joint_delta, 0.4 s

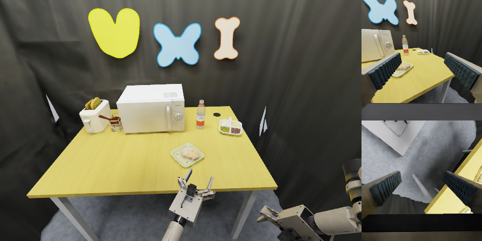R joints 31 98 83 118 -57 -26 -67, 289 -275 91, 26 22 -94, 72 60 34, 76. L joints -83 -114 163 -68 102 48 -89, 454 -68 174, 90 -44 -2, -44 -90 0, 76. Base. Head 0 34. Camera 71 3 684, 83 1 -56, 0 -100 -2

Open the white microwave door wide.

B517510499 E500500
